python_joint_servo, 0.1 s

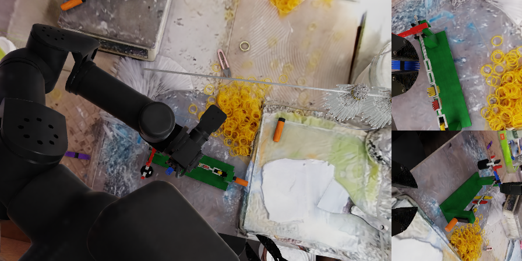R joints 29 -58 27 -91 -9 -28 31, 152 -194 110, 17 80 -57, 98 -21 0, 29. L joints -37 47 -84 -123 129 9 87, 186 114 155, -8 8 -99, 5 -100 -8, 15. Camera 144 18 1229, 12 11 -99, 67 -74 0
right.servo_j([0.514, -1.016, 0.475, -1.597, -0.158, -0.482, 0.539])
right.gripper.move(0.029)
left.servo_j([-0.647, 0.821, -1.472, -2.152, 2.259, 0.151, 1.516])
left.gripper.move(0.015)

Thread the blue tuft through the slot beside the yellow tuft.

right.gripper.move(0.030)
left.servo_j([-0.571, 0.937, -1.414, -2.277, 2.116, -0.079, 1.474])
left.gripper.move(0.000)
